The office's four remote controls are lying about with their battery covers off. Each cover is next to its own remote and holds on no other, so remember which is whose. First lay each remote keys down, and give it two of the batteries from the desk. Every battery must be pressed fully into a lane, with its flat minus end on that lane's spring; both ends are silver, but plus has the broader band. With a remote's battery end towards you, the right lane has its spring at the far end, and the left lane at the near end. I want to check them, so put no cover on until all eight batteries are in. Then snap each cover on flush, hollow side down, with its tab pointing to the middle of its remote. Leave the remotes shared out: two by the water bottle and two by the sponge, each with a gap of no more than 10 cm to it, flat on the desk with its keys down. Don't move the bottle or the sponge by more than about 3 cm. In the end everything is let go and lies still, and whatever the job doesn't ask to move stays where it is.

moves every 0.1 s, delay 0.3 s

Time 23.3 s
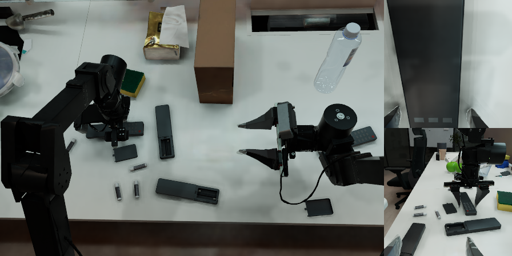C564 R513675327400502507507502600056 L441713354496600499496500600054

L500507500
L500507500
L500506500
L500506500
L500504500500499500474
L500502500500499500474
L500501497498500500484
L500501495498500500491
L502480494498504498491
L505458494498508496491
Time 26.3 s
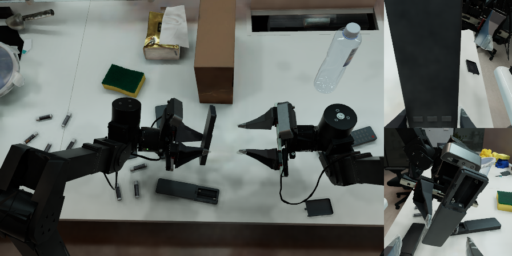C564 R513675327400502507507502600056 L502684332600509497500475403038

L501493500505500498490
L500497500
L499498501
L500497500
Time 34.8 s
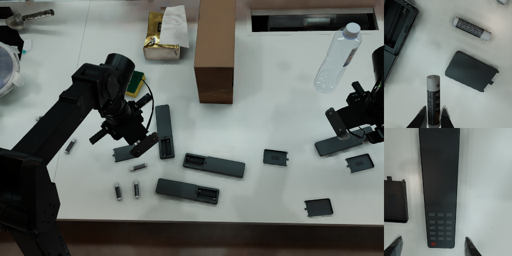C564 R589698340500600499473500596053 L459697344504600499412503452009

L505519500499508502492
L501507502501503501492
hold
hold
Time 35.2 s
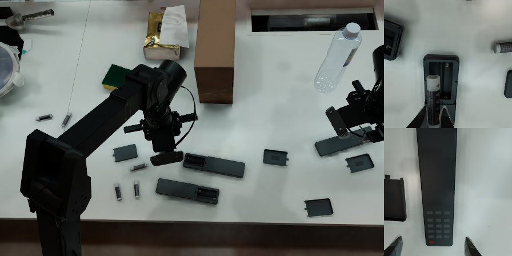C564 R589698340500600500473500596053 L472704342499600495401498486010

hold
hold
hold
hold
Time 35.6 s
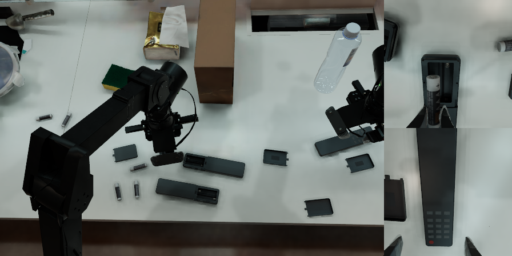C564 R589698340500600500473500596053 L472704343499600496401498486010

R501514500 L501505501
R502528501 L503512502500501500492
R503536501 L503515502
R503537502 L501516501
R502528502 L501510499
R502520502 L501506499
R502511501501500499475 L502504497
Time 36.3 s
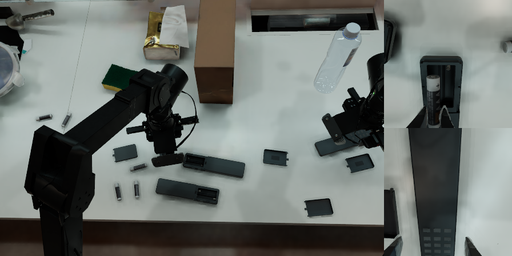C564 R589709340500600500473500596053 L472708343499600496401498487010

R502508500500500499475 L502503495
R502504499499500499484 L502501494
R502502498499500500491 L502499495
R499483497499500501491 L502499497500500499514
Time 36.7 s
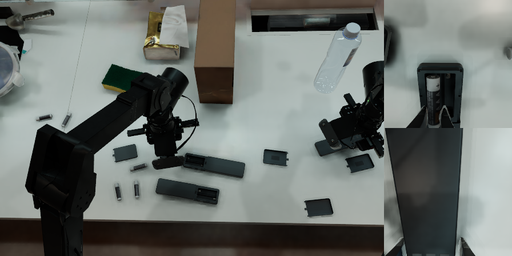C564 R590713341500600502473498596038 L472710342498600495401498488010

R497464497499501502491 L501500499500499499508
R473458493499503515490 L501494499500499499505
R449463488499506527490 L502487498
R430476483496507536490 L502489497500500499483
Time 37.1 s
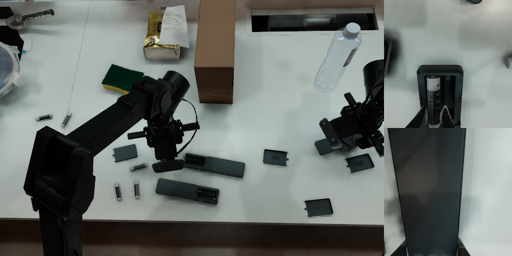C564 R589708341499600501472499596038 L472709341498600495401498488018

R426481484496508538490 L502494497499500500484
R426484485496508539490 L502504497499500500494
R426483487496509539490 L502509498
R426482489495508540490 L501514499
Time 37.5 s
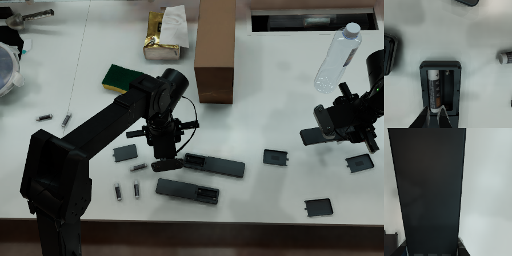C564 R567697337463593502481491598038 L472706340499600496401498488000

R426480490495507541490 L502515500
R426479490494506541490 L502515500
R427477491494506541490 L502513500
R429476492493504541490 L501511500
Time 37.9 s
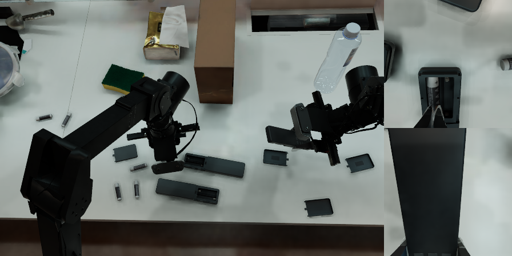C564 R539693332425566503495490599038 L472709339499600496401498488000

R434474494494503539490 L501507500
R459477498497501526490 L501507499
R470479498497501521490 L501507499
R471483497496501520490 L501507499
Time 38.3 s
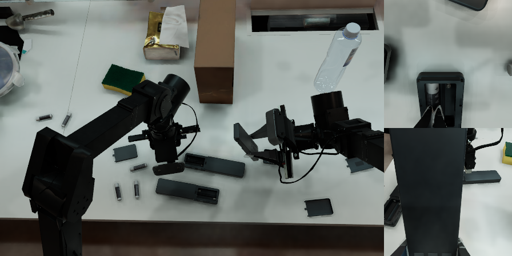C564 R512688328404526506506498600038 L473710340499600496401499488000

R479489496498500514490 L501507499
R492489500501501507490 L501507499
R501493503 L501507500
R501498503 L501507499
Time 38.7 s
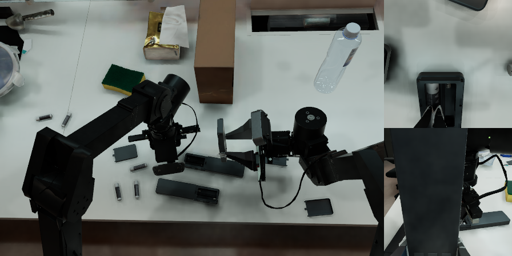C564 R500683326400504505506503600038 L473710340499600496401499488000

R501498502 L501507499
R501498502 L501507499
R501499502 L501507499
L501507499
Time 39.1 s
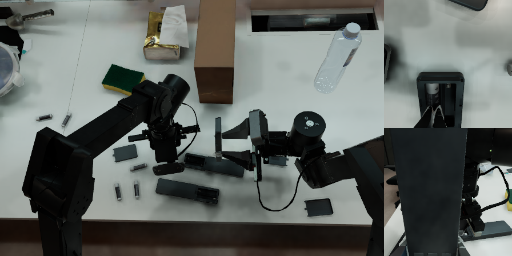C564 R501682327400502506506503600038 L473710340499600496401499488000

L501507500
L501507499
L501507499
L502487499499497498500
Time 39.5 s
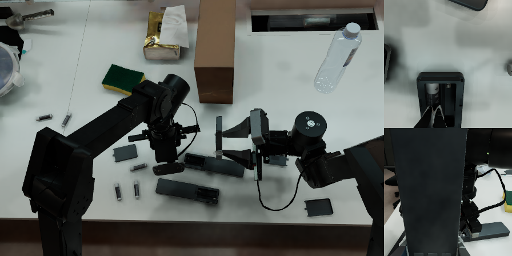C564 R501681327400502507507502600038 L473710340499600496401499488000

L503467499499495496500
L510457494496482480540
L517458491494470465540
L520468489487463457540
L524474492483462456527
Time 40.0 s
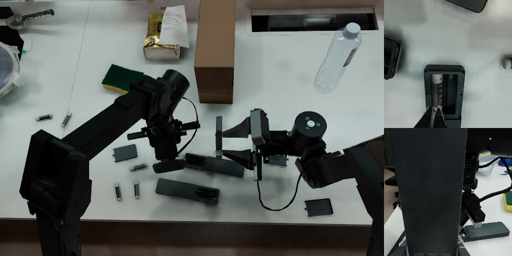C564 R501682327400502507507502600038 L475699338514599495404512476020

L526475492478465455513
L526473493475468455505
L525471493470473454500
L525469493467476454500
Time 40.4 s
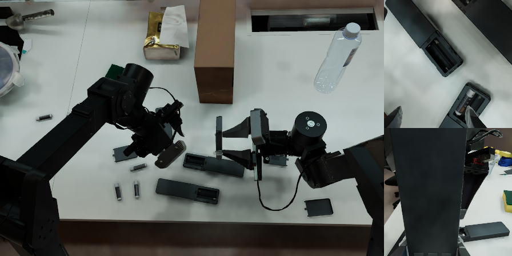C564 R501682327400502507507502600038 L481691335558581493435541436055

L523468494464482455500
L521466495464487455500
L516470496470493462500
L512471497476498470500
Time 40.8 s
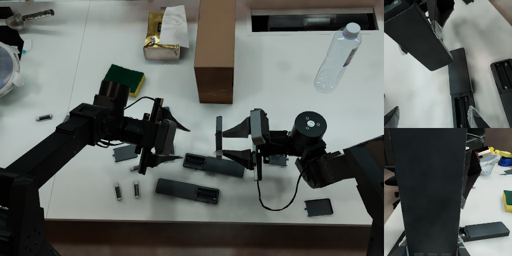C564 R501682327400502507507502600038 L489682331593537494483528406056

L507478500487500483500
L503485498495501492500
L500493499
hold
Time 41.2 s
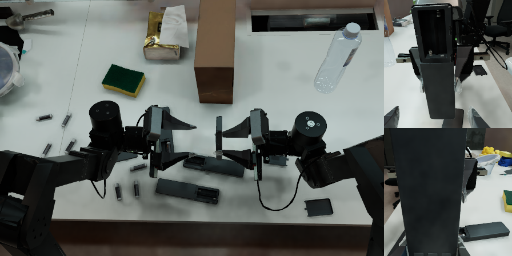C564 R501682327400502507507502600038 L493674331600499497497499400056

hold
hold
hold
hold
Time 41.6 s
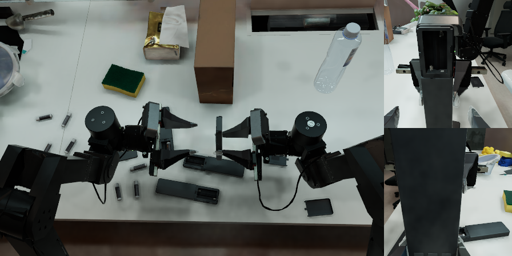C564 R501682327400502507507502600038 L493672331600496496496498400056

hold
L513503500
L525506500
L531506501
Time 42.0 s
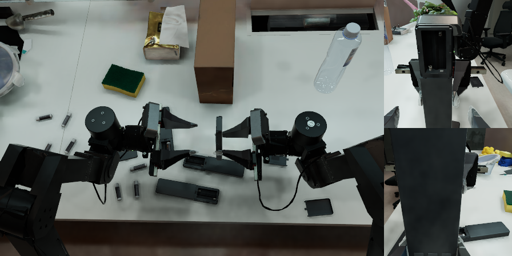C564 R501682327400502507507502600038 L493672331600496496496499400056

L529503503
L520500503
L512499503
L505499503500499500472
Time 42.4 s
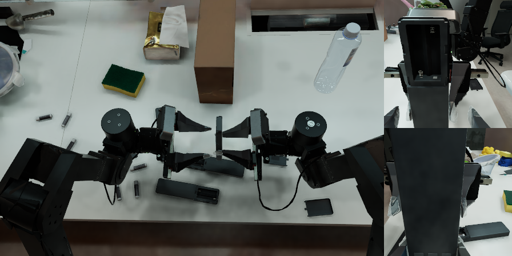C564 R501682327400502507507502600038 L503674330600497495495498400056

L502500503500499500472
R500500500499500500506 L500500501500500500483
L499500499500501500492
R500500502500501500519 L500500499500501500491
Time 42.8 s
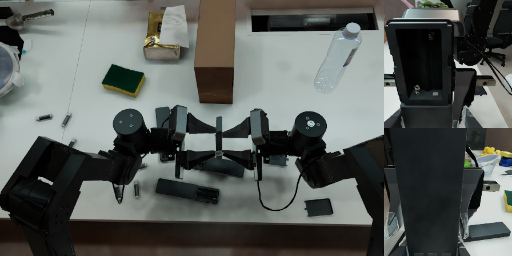C564 R501681327400502506506502600038 L506674331600496496496498400038

R500500501500501500519 L500500499500501500491
R519501498492500496511 L481502503501500505490
R538503493484499492500 L461505507501499509490
R543507487467502484500 L453513517503499518490
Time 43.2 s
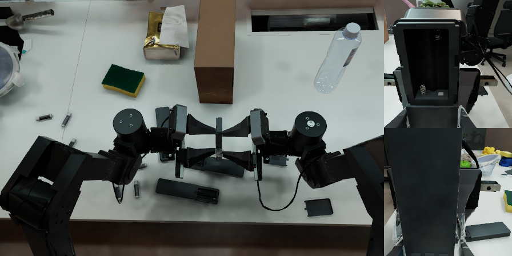C564 R501681328400502508508502600054 L506674330600496495495498400038

R524508486473501488500 L464513511503501519490
R520512480464502484500 L457521510503502529490
R526512481456509479500 L445528515503503538490
R534510477447514474500 L435532518503505546490
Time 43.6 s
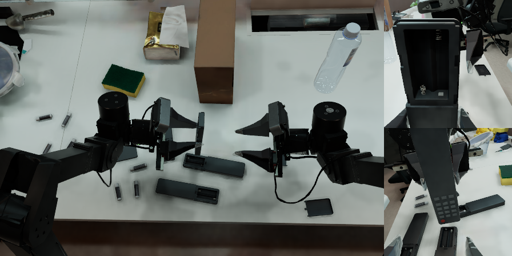C564 R513681326402517509514529595055 L493677337599514497497500400038

R534513474446520473500 L433534516502506547490
R534513474447524473500 L434531517502507547490
R534511476451530474500 L434528521502507546490
R534510477453535474500 L432528522501506546490
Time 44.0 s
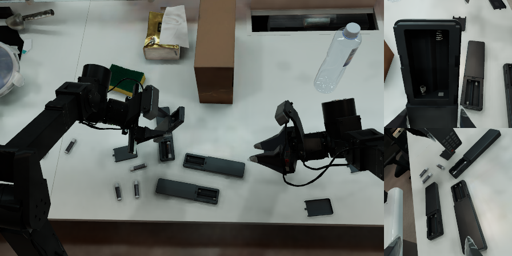C564 R523684321413548506542568561055 L472688347579561497493505400038

R534508478457540475500 L433528522500505545490
R534508479460543474500 L434528522499505545490
R534508479465547474500 L453532514499504532490
R534508478469549474500 L471535506499502519490
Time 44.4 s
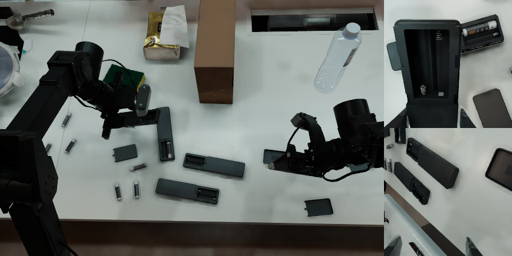C564 R535688315436577503576564494055 L448699358533594498483504402038

R534508478474552474500 L488526501499501508490
R535509477477554474500 L495515500500501503490
R534509478483555474500 L498505499
R534509478488555474500 L500503498
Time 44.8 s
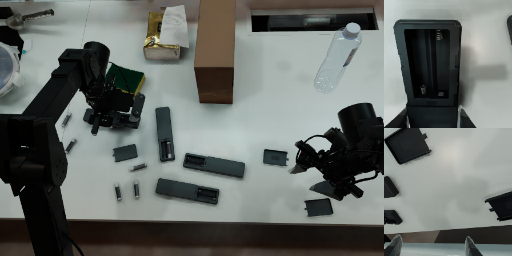C564 R548692311466594501568525431055 L435712362504600497480498402038

R525518483493540481500 L500502498
R516526488496526488500 L500502497
R507519494498512495500 L500502497
R502507498499504498500 L501502497
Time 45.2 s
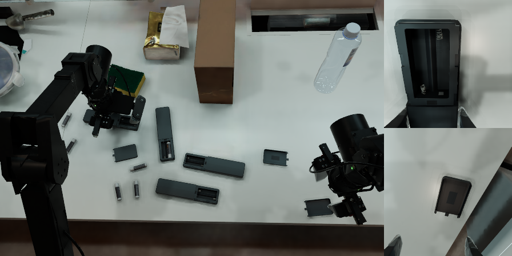C564 R562698305497600497514498401055 L435713363504600499479499402038

R501500498 L500502497
R501500496 L500502497
R501500496 L500502497
R500500496 L500502497
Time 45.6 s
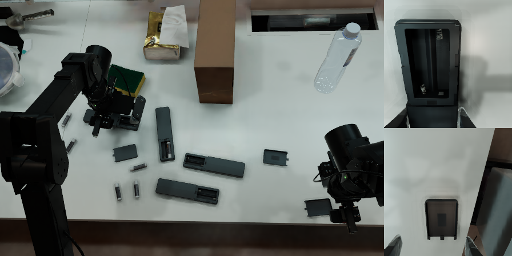C564 R563702305499600498507498400055 L435713363504600499479500402038

R500500496 L500502498
R500500497 L500502497
L500502497
L500502498
L500502498
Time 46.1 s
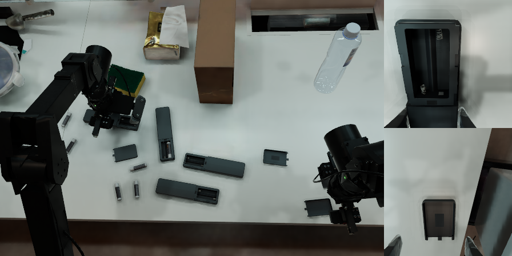C564 R563702304500600496507497400055 L435713363504600499479500402038

L500502497
L500502497498500500518
L500501498498500500518
L495479495498496501513
L491457493497491501500
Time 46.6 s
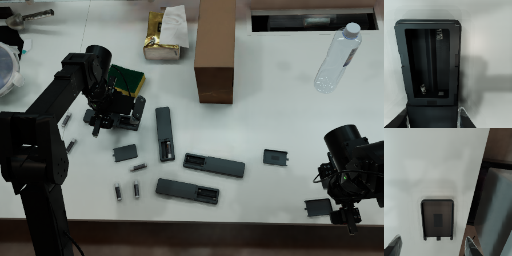C564 R563702304500600496507496400055 L435713363504600499479499402041

L467455484495468503469
L445464475494447506469
L431479466491435509481
L432485466492433511500
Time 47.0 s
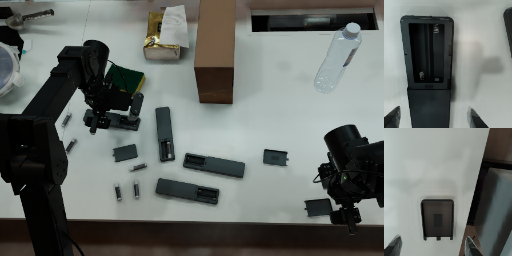C564 R563702304500600496507496400055 L432703361504600496492497400043

L436487468494434512500
L437488469495435514500
L454500478496452512500
L471514485497469509500
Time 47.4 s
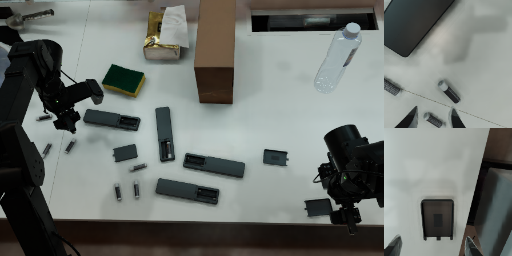C564 R563702304500600496507496400055 L405699351499599486567490427024

L488514494498485505500
L496505499500494503500
L498497501
L498497500
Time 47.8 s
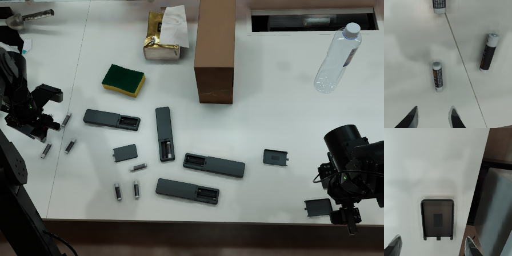C564 R563702304500600496507496400055 L392703345496598480593497464024

L498496500
L498496500
L498496500
L498497500
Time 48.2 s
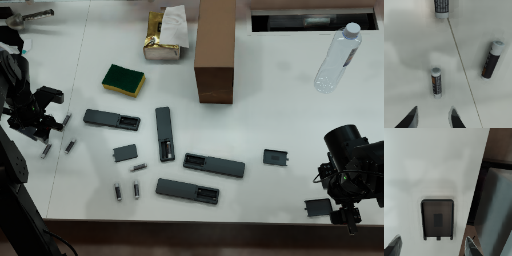C564 R563702304500600496507496400055 L392703345496598481594498466024

L499498500
hold
hold
hold
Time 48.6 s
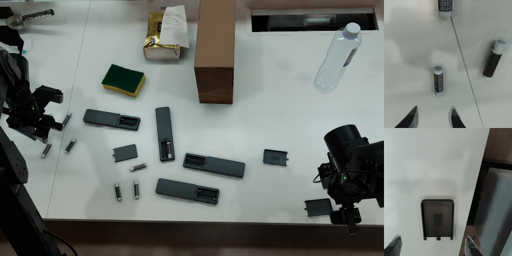C564 R563702304500600496507496400055 L392702345495598481594499466024

hold
L500510499
L500520498
L500526499
L499527500
L499524501
L499520501
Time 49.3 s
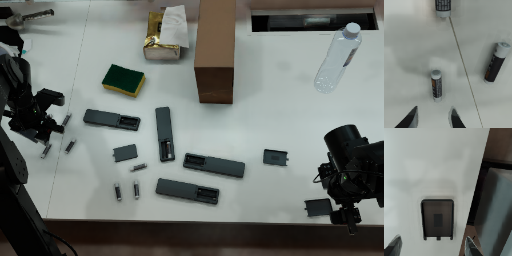C564 R563702304500600496507496400055 L392707344494598481594499466024

L499513501500500500476
L500509500499500500476
L500505499499500499489
L500504499499500499492
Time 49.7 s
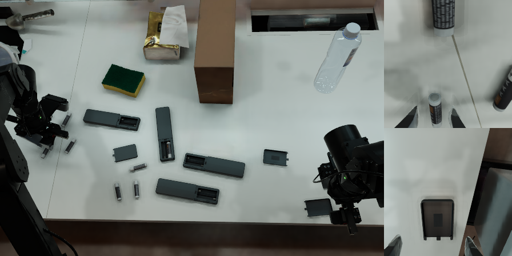C564 R563702304500600496507496400055 L391713345494598482594499466012

L505483498500498500492
L511462498500495500492
L539462496503481502492
L564473494506469504492
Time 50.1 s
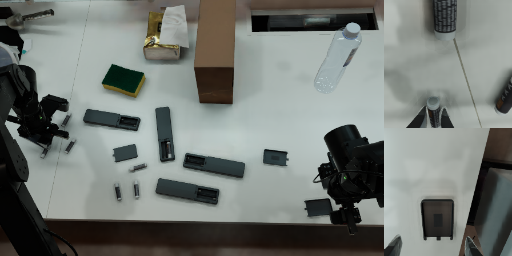C564 R563702304500600496507496400055 L392712344494598481594499467009

L581490492506461504492
L581496493507456504492
L579498494508454504492
L578498495508453504492
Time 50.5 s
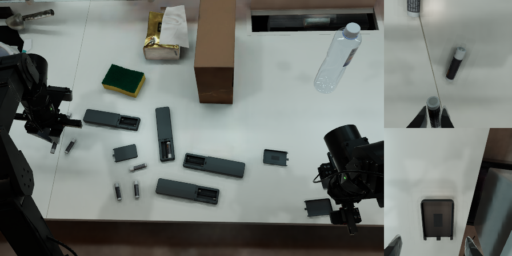C564 R563702304500600496507496400055 L411699342494599486600506495009

L579499495507453502492
L578499495507453502492
L578499494506454501492
L578498495507454501492
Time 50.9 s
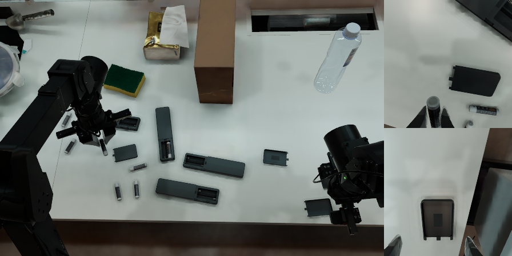C564 R563702304500600496507496400055 L440697339494600493588509547009

L577501495506454500492
L576504495505454499492
L551517497503466500492
L527530499502479500492
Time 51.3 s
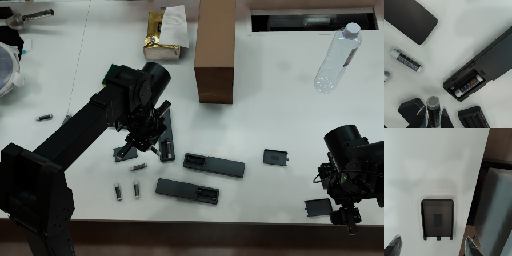C564 R563702304500600496507496400055 L470696335496600499552503586009

L507525501500490501492
L501512502500496501492
L500504501
L500503501
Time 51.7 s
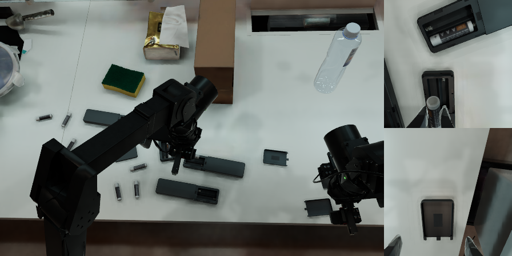C564 R563702304500600496507496400055 L484703332496600500524501597009

L500503501
L500503501
L500503501
hold
hold
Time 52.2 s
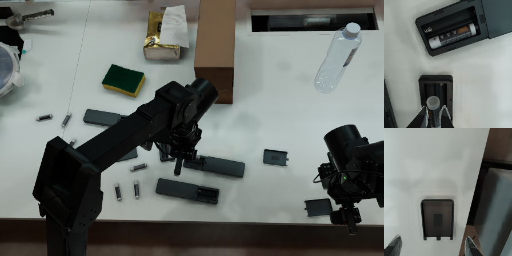C564 R563702304500600496507496400055 L484703332496600500523501597009

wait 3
L502501501
L505503503500499500492
L504509502
L501514500
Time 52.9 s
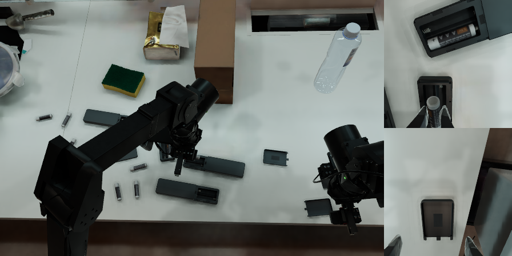C564 R563702304500600496507496400055 L484704333496600500523501597009

L500514499
L500513499
L501508500
L502505499
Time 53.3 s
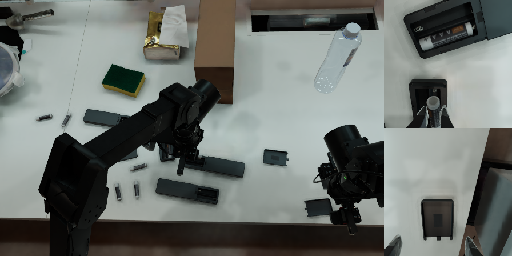C564 R563702304500600496507496400055 L485707334496600500522501598009

L504502498
L505501498
L506500498
L506500498
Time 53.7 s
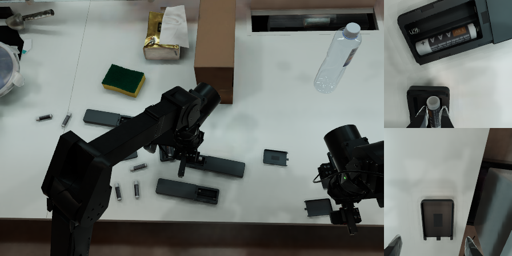C564 R563702304500600496507496400055 L485710334496600500521501598009

L504500498500499500514
L502500498500499500508
L500500498500500500505
hold
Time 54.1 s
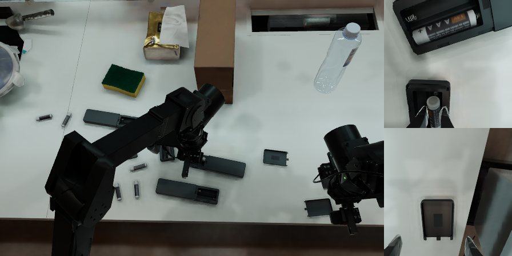C564 R563702304500600496507496400055 L488710333496600501521500598011

hold
hold
hold
L501493500
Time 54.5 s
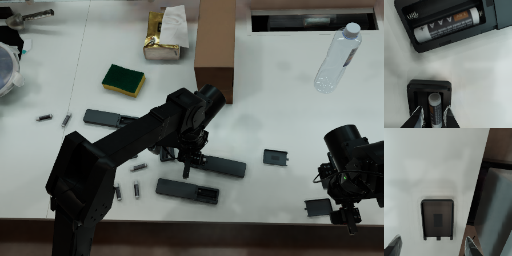C564 R563702304500600496507496400055 L488710333496600501521500598017

L502486500
L502487500500500500484
L501493499500500500484
L500503499499500500494
L500508499
